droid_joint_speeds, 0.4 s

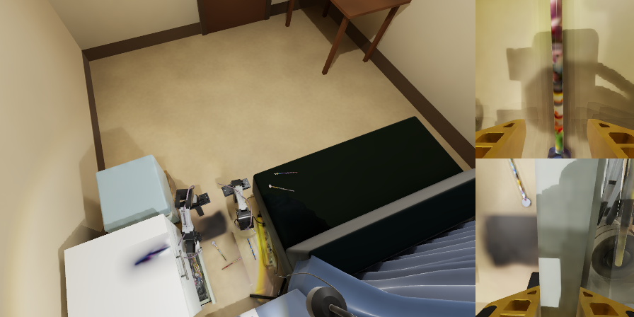R joints -18 100 51 -41 -1 -18, 257 -237 183, -1 3 -100, 1 -100 -3, 20. L joints -9 166 42 34 -10 -29, 196 161 -99, 4 17 -99, 34 -93 -15, 43. Camera 609 -64 1914, -43 17 -89, 36 93 0

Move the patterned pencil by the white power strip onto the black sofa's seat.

[0.00, 0.00, 0.00, 0.00, 0.00, 0.00, 1.00, 0.00, 0.09, 0.07, 0.02, 0.00, 0.00, 0.56]
